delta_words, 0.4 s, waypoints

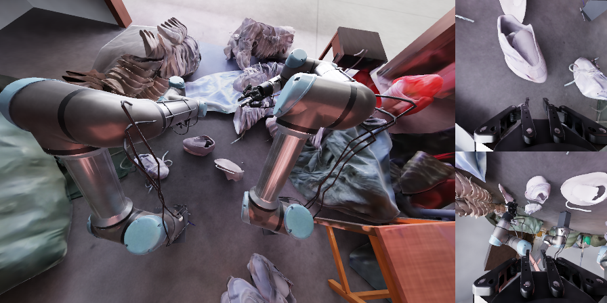R 92 562 489, -87 11 -48, 50 24 -84, 30. L -275 805 494, -14 97 -19, -74 -23 -63, 36. Camera 953, 3 93 36, 100 -3 0

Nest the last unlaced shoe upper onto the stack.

R right 0 open 1 L left 171 down 1 away 20 tipnear 8 ccw 33 tipleft 22 close 1
